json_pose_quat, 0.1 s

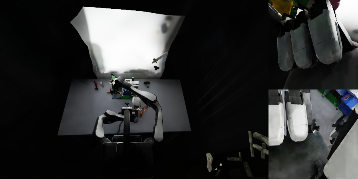R 519 115 170, 81 -14 -57, 54 -17 82, 89, tips 34 133 70, 39 17 79, 26 76 4, 40 74 -8, 53 73 -26. L 480 -78 38, 67 -39 -64, 62 -19 76, 14, tips 37 -93 69, 36 -52 70, 20 -73 12, 33 -72 -2, 47 -71 -16. Camera -172 -18 1301, 51 -3 -86, -1 -100 2
{"right": {"position": [0.519, 0.115, 0.170], "rotation": [0.346, 0.697, 0.545, 0.312], "gripper": 0.089, "thumb": [0.034, 0.133, 0.070], "index": [0.039, 0.017, 0.079], "middle": [0.026, 0.076, 0.004], "ring": [0.040, 0.074, -0.008], "little": [0.053, 0.073, -0.026]}, "left": {"position": [0.480, -0.078, 0.038], "rotation": [0.386, 0.748, 0.508, 0.183], "gripper": 0.014, "thumb": [0.037, -0.093, 0.069], "index": [0.036, -0.052, 0.070], "middle": [0.020, -0.073, 0.012], "ring": [0.033, -0.072, -0.002], "little": [0.047, -0.071, -0.016]}}

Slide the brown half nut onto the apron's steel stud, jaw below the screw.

{"right": {"rotation": [0.345, 0.697, 0.546, 0.312], "gripper": 0.094}, "left": {"gripper": 0.028, "index": [0.036, -0.051, 0.071]}}
